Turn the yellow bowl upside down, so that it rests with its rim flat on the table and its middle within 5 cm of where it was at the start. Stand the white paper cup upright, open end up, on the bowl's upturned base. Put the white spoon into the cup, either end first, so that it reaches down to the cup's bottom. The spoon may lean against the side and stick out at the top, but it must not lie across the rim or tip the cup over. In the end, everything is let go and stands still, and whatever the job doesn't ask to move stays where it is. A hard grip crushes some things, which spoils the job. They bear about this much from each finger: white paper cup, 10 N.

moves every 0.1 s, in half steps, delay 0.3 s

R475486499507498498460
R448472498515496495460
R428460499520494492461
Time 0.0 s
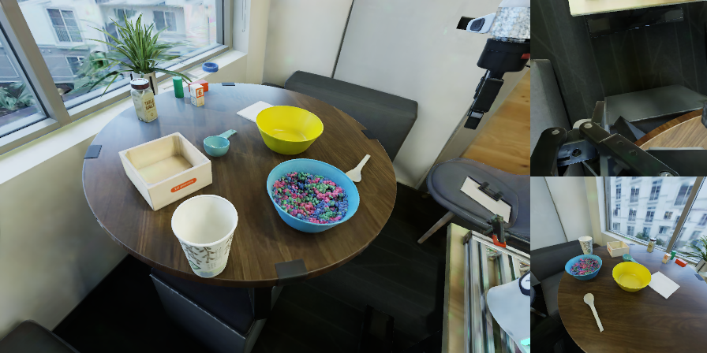C542 R620565375507599485438493422088e681481285

R411462499522496493470
R405470503519498494479
R402480506517498496488
R426488509510500497500
R423492507508500496500
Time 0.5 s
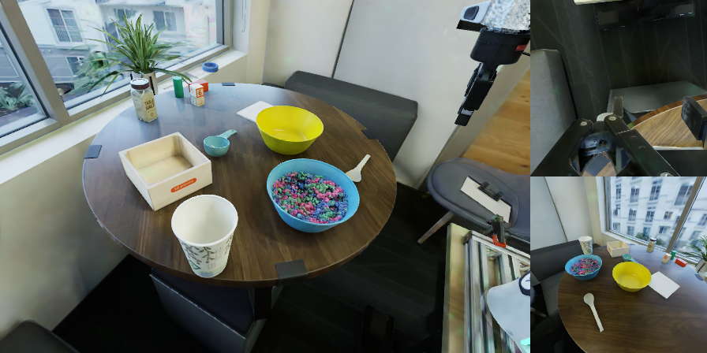C542 R609560374510599495441502419049e679480286

R416492507510502497500
R402492506510500497500
R419494504507500498500
R418496503507500498500
R413496504507502498500
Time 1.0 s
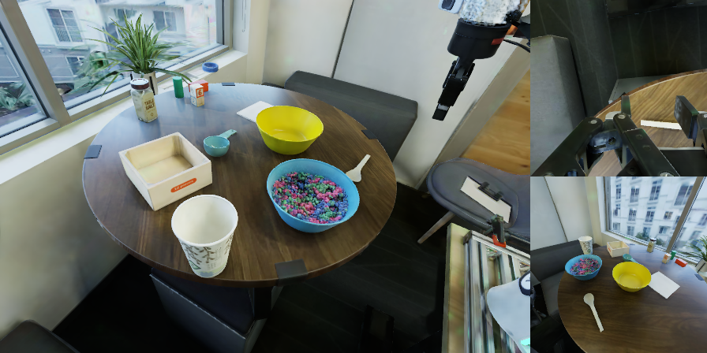C542 R594558374513599502442509419046e673478290

R401496503509502499500
R418496502506502500500
R416498503507500498500
R411500505507500498500
R400498505509500499500
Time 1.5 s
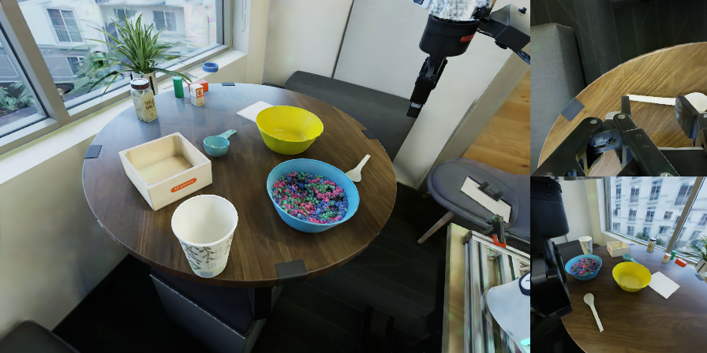C542 R580557373515599507444514419046e665476295

R421500507507502498500
R418502508508502496500
R413502510510500497500
R400500510512500496500
R420500509510500497500
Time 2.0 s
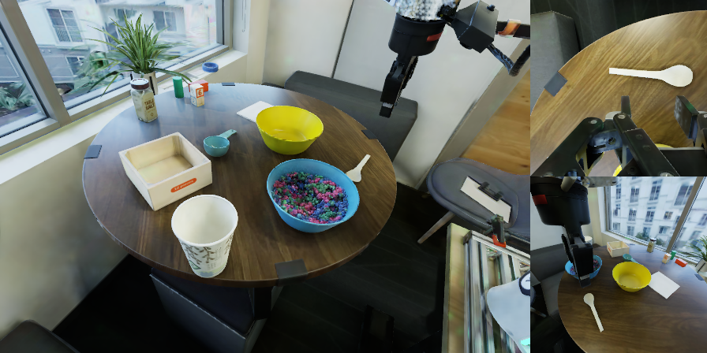C542 R566558372515598510444517419046e655475301

R416502507510500497500
R414504508510500497500
R403504509510500497500
R423504507508500496500
R418506508508500496500
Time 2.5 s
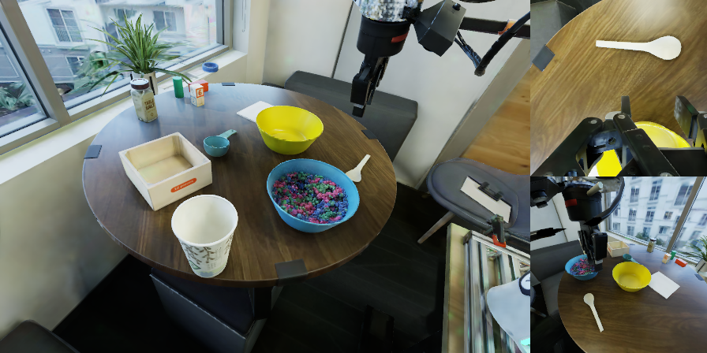C542 R551558372516598515446522419046e645475306

R416506509510500495500
R405506507511500493500
R426504504508502495500
R424508504509502493500
R421508507511502493500
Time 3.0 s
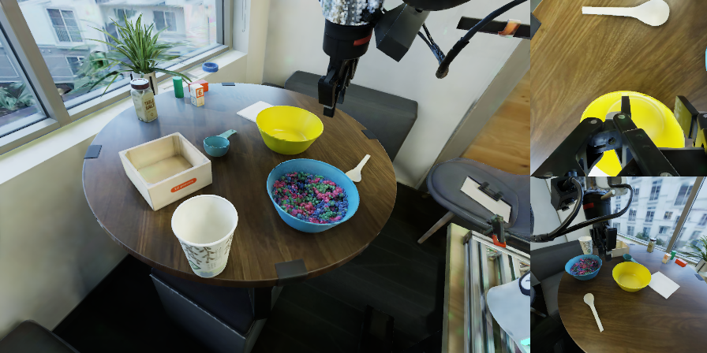C542 R536560373516597520448526419046e635478311

R411510505512500492500
R430508504509502493500
R433518507512502492500
R442522513512502492500
R446524514514500492500
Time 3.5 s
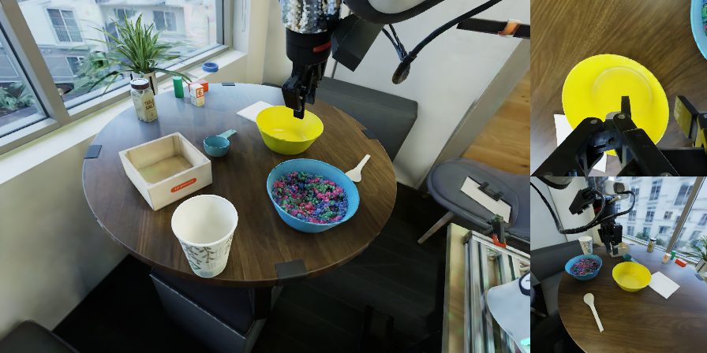C542 R521562372518595526449532420046e623482316

R451524512511500493500
R459518508511502493500
R472510507508502495500
R486508508506502496500
R497508507503504497500
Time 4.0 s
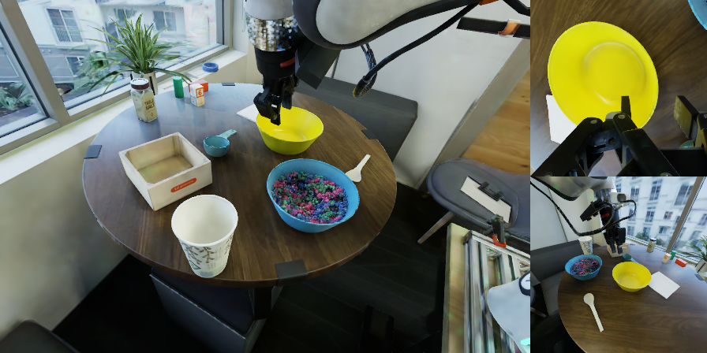C542 R512568374520593532452538421046e614487319

R505510510
R507512511
R508514514
R510516514
R508514514
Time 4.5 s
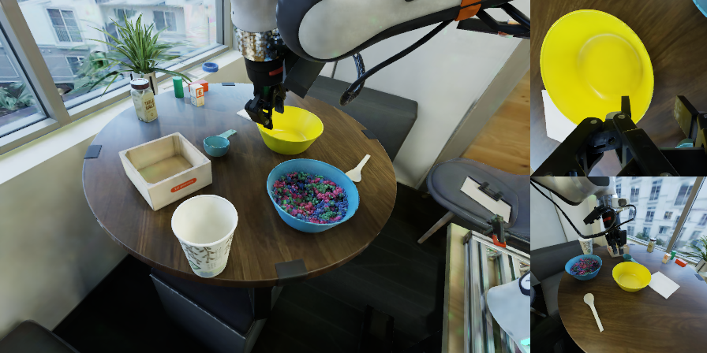C542 R510570375521592533452539422046e610490320

R507510511
R505506508
R504504508
R504502508
R504502506
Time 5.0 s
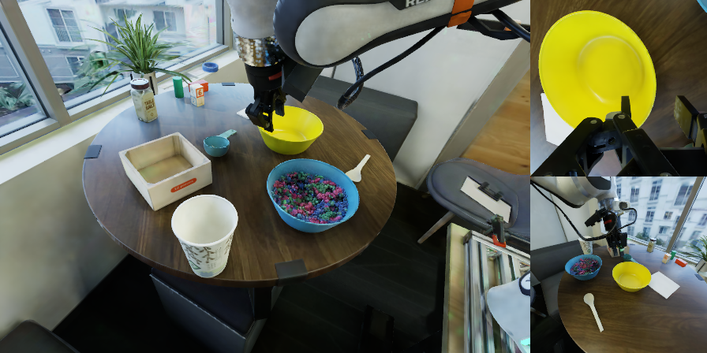C542 R510572375522592533452539422046e610490321

R503502503
R501502503
R502502501
hold
hold
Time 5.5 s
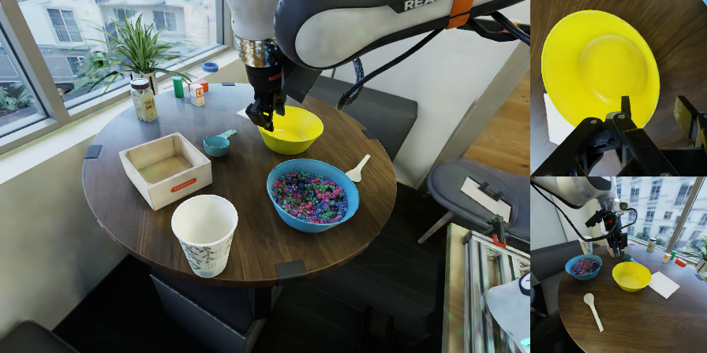C542 R511572376522591534451540423046e610490321

hold
R503496499
R503496499
R503496499
R503496499
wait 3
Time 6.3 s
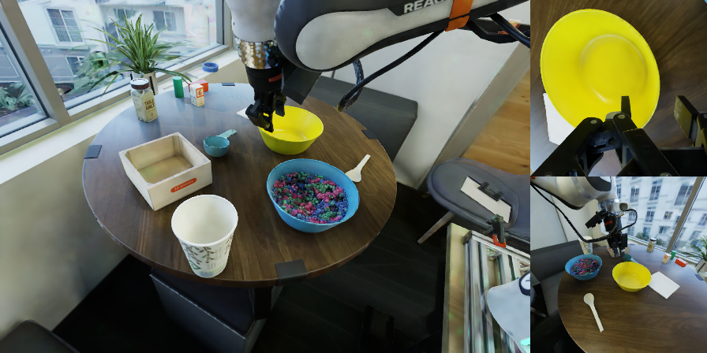C542 R511573377522591534451540423046e610490321

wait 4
R492512493
R487522484
R490542492
R495558502
R501570513
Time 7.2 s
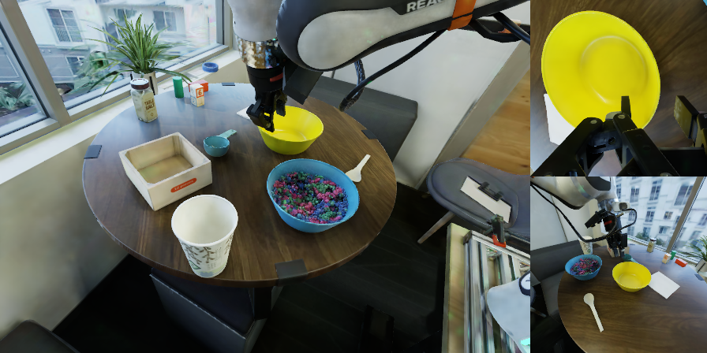C542 R511573376522591534451540423046e610490321

R504574523
R504564523
R503552520
R498532512500500500460
R493518506500500500460
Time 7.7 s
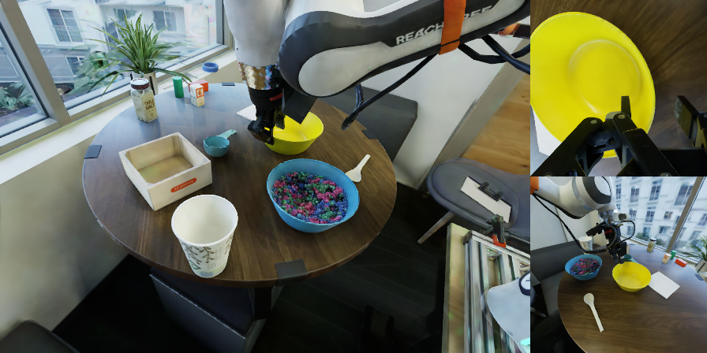C542 R512583377522591534451540423046e609491321

R490510505500500500460
R490508505500500500467
R490508505500500500476
R490506505500500500484
R490506505500500500494
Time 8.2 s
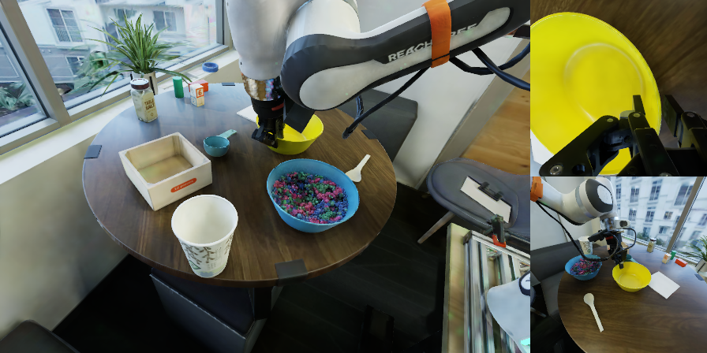C542 R514587379522592534451540422016e609491322

R491506501
R491508501
R491506501
R493506502
R494506500
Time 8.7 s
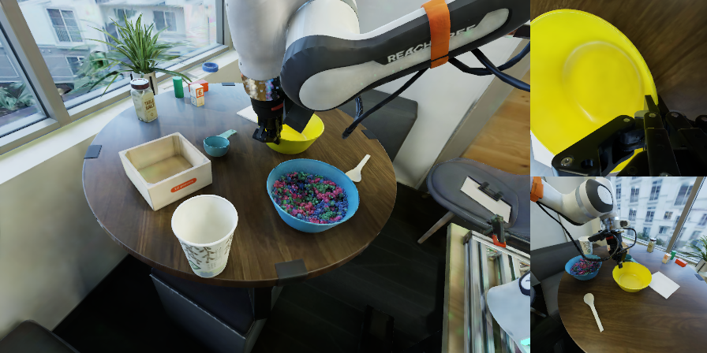C542 R513587379522591534452541422003e609491322

R496506499
R499506497
R499496497
R499486497
R499464497
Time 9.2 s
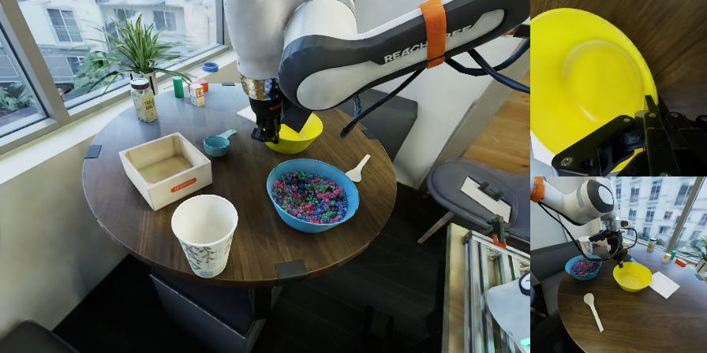C542 R512587379521591534451540423003e608492323

R499444497
R504448495
R509458493
R513470488
R516476487498498495498
R516478485496498494498
R516478485496498494498
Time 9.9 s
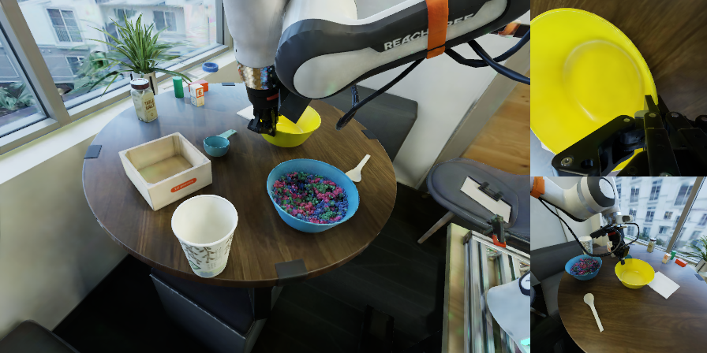C542 R510582381520591535450540424003e608492322

R514480486498498495498
R511484489
R507490494
R504496495
hold
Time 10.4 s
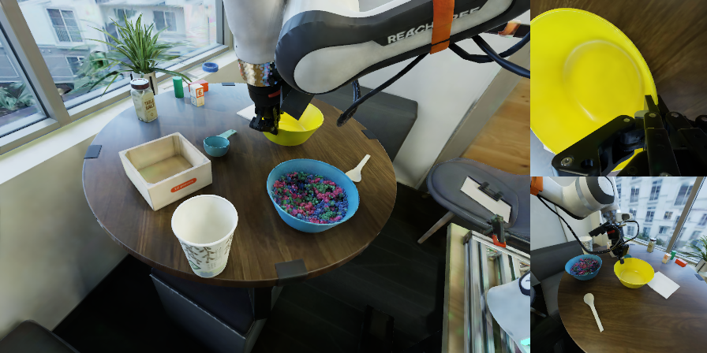C542 R512580380522591535451541423003e609491322

R502504501
R502504501
R502504501
R502504501
R502504501
R502504501
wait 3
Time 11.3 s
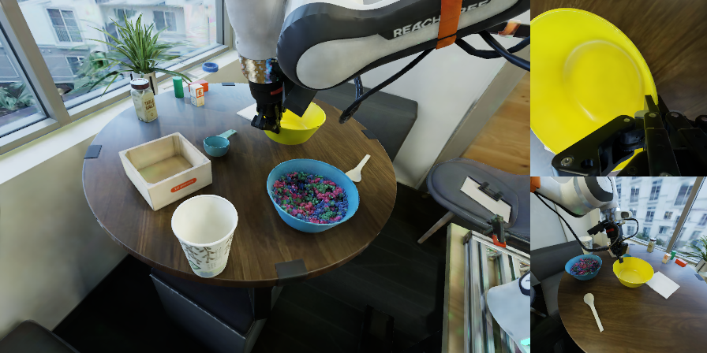C542 R512579379522591534452541423003e610491322

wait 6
R497478501488508508498
R496456500477514517498
R497442503468520524498
R497434509464522529498
R500440511464522529498
R498448510465522532498
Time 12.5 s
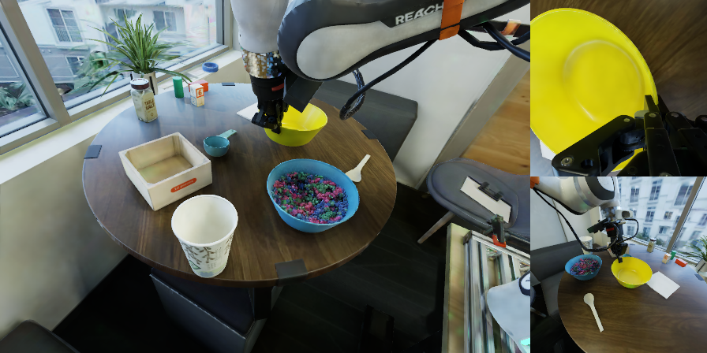C542 R512576378519595525444531423003e612489322

R497456509465522532498
R497460507467520532498
R499466508468520535498
R504468508470520536498
R508472507472522536498
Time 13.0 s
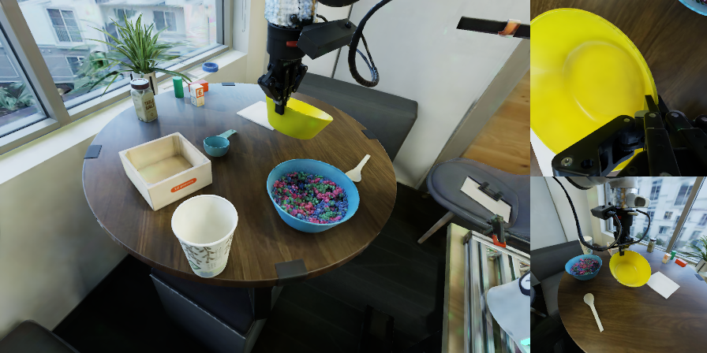C542 R513566379501600500429501430003e619486324

R511472506472522536498
R513474505473522537498
R515476506475522538498
R515480506477522538498
R515482506478522541498
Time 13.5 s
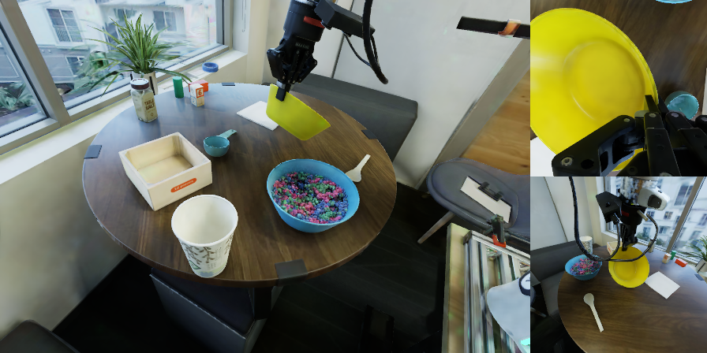C542 R513560382477596482422470445003e626483324

R515486506480522542498
R517488506480522542498
R517486506483522541498
R517482506485522541498
R515480506487522542498
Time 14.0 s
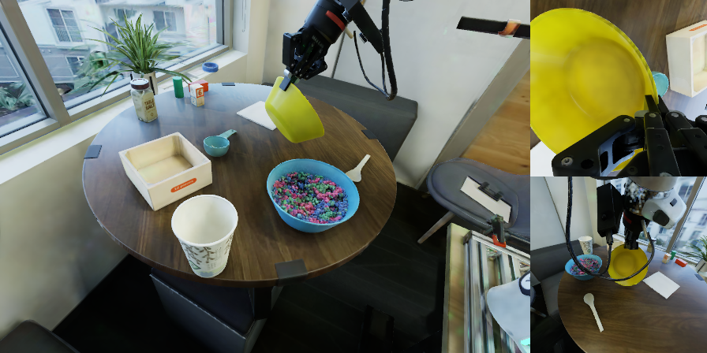C542 R514556384449582473427442464003e633480321

R516478504488524543498
R516478504488524543498
R516480504490522543498
R513484505492522544498
R513488505494522545498
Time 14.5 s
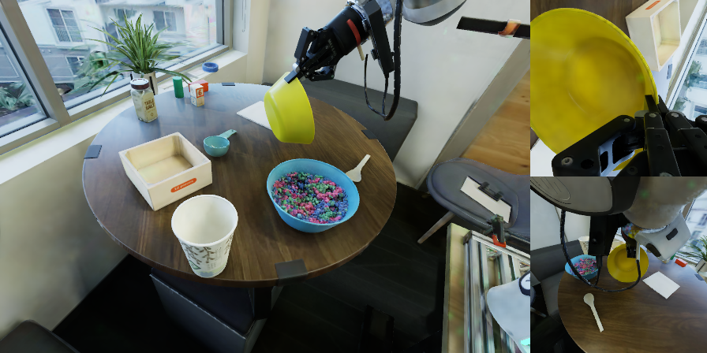C542 R515553387424561475442421483003e639477317

R511494506497522544498
R509496505497522544498
R507502505498522544498
R506506502500522547498
R503510499502520548498
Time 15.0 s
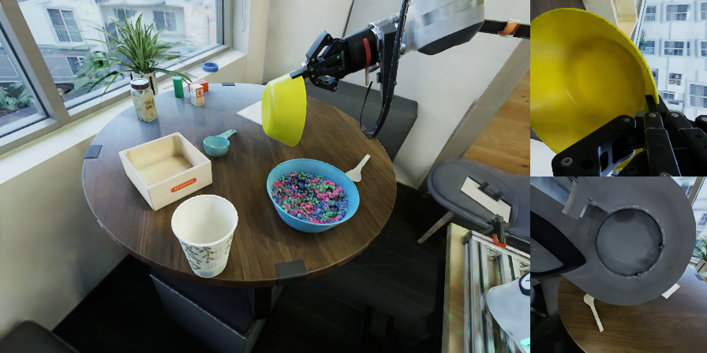C542 R518552389407535486466406497003e642476314

R502514501503520550498
R497518501503514548498
R494520504505508544498
R491518507505504538498
R489508511504500529498
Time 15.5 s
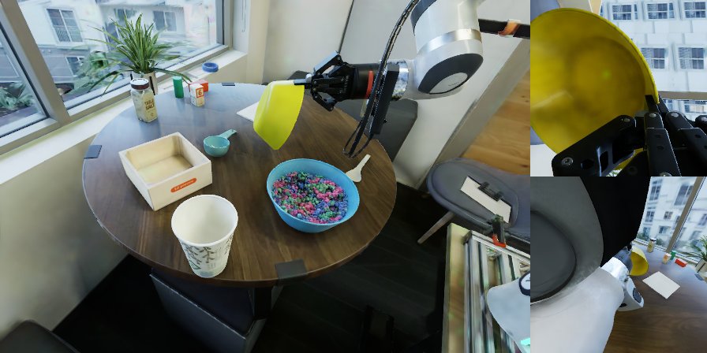C542 R520556389400507502493400502003e642477316

R488504510503500520498
R488500510503498514498
R489504507503498510498
R489508507504498508498
R487512506504498508498
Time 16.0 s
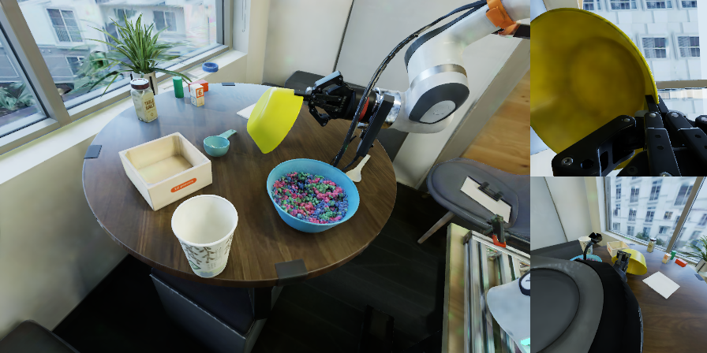C542 R520561389400493505507400501003e638479321

R487510506502498507498
R489510507502498505498
R489510507
R488510504
R488510504
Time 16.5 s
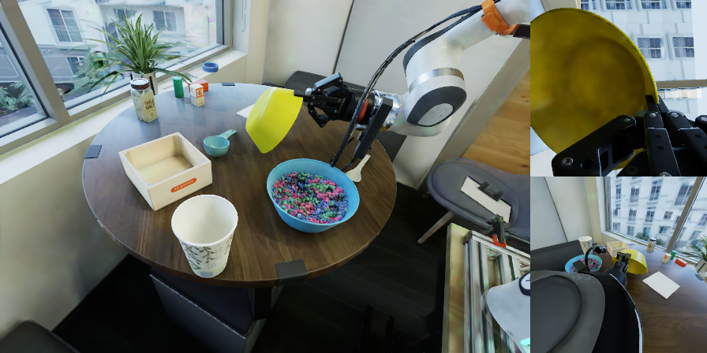C542 R520561389400491504509400500003e637479323

R488510504
R489508507
R489508507
R490506505
R491506501
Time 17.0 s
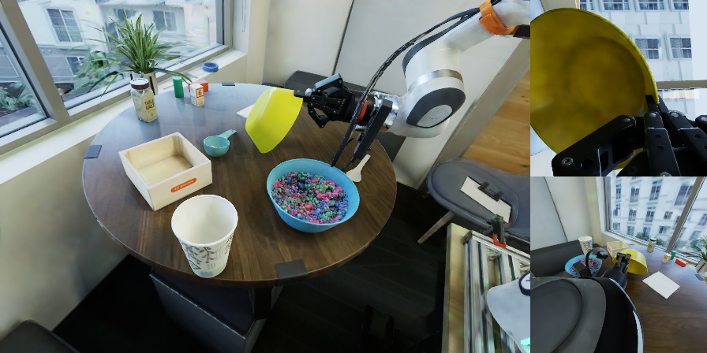C542 R520561389401490504510401500003e636479324

R496504500
R499504497
R499504497
R499504497
R505502498500500496514
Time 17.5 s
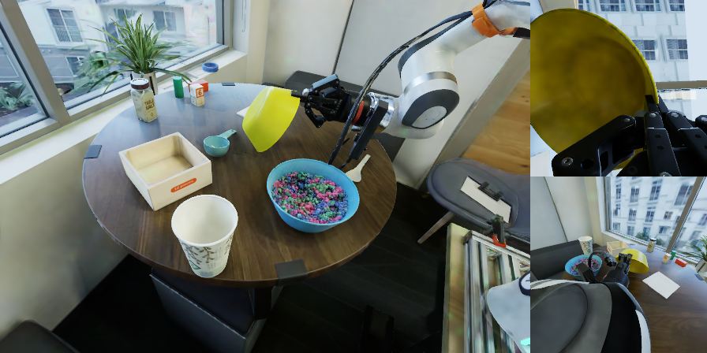C542 R519562390401489503511401499003e635480325

R511500498498500493508
R523506496499500487513
R534504495498500482500
R541502492498498476517
R545502487499498470512
